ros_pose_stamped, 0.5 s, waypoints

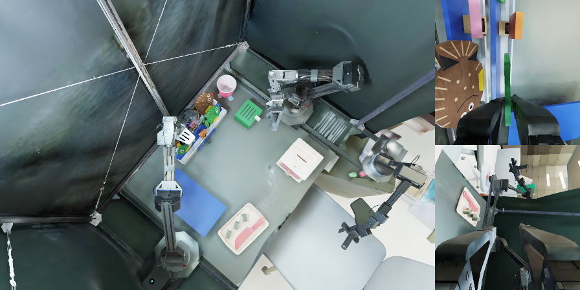R -4 -217 306, -64 74 -18, -10 15 98, 29. L 282 48 184, -23 3 -97, -97 -3 23, 6. Camera -40 195 1511, 14 -17 -97, -78 -62 -1
right_pose: {position: {x: -0.0038, y: -0.2170, z: 0.3060}, orientation: {x: 0.261, y: -0.724, z: -0.596, w: 0.230}}
right_gripper: {position: 0.0286}
left_pose: {position: {x: 0.2817, y: 0.0480, z: 0.1837}, orientation: {x: 0.713, y: -0.692, z: -0.093, w: 0.071}}
left_gripper: {position: 0.0065}

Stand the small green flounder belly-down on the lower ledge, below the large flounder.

right_pose: {position: {x: -0.0034, y: -0.2168, z: 0.3060}, orientation: {x: 0.259, y: -0.726, z: -0.594, w: 0.230}}
right_gripper: {position: 0.0297}
left_pose: {position: {x: 0.2797, y: 0.0454, z: 0.1807}, orientation: {x: 0.704, y: -0.701, z: -0.077, w: 0.082}}
left_gripper: {position: 0.0000}
